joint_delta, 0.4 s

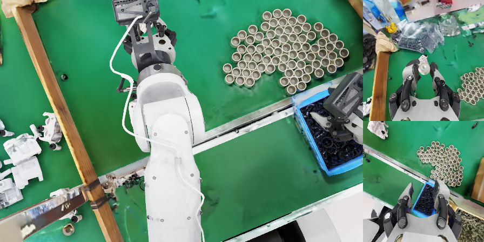R joints -5 -31 -7 -118 -9 30 37, 453 -137 220, 55 33 -77, 52 -85 1, 52. L joints 38 -90 -70 -55 80 8 -34, 727 143 244, 89 -8 -46, -13 -99 -8, 25. Camera 488 143 820, 5 0 -100, -33 -94 -1

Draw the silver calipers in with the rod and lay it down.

R500500500500500500500501 L457478500640498487589475
